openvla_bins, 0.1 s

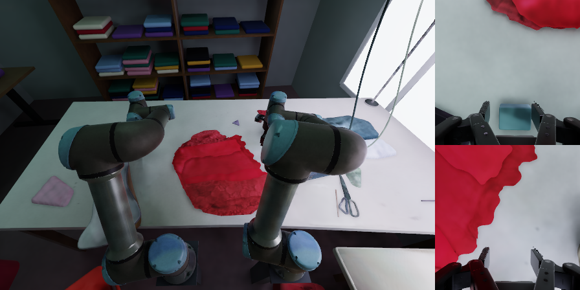R 285 -20 1067, 0 65 76, 57 -62 54, 59. L -408 -43 1129, 1 65 76, -7 76 -65, 60. Camera 909, 0 -65 -76

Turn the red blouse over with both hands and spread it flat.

130 146 118 128 139 140 174 128 128 128 128 128 128 175
